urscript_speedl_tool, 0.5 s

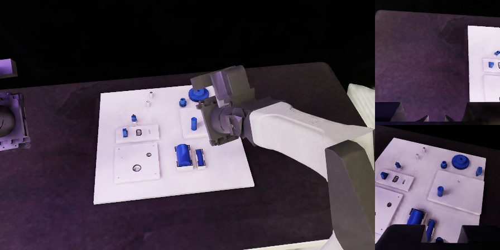R 53 619 532, -28 70 66, 92 0 40, 9. L -340 538 444, -14 77 62, 98 0 21, 25. Camera 731, -1 73 68, 100 1 0

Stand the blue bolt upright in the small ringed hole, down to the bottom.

speedl(in_tool([0.053, -0.087, 0.047, 0.12, -0.13, -0.17]), a=5) # right
rq_move(255) # right
speedl(in_tool([0.000, 0.000, 0.000, 0.00, 0.00, 0.00]), a=5) # left
rq_move(169) # left
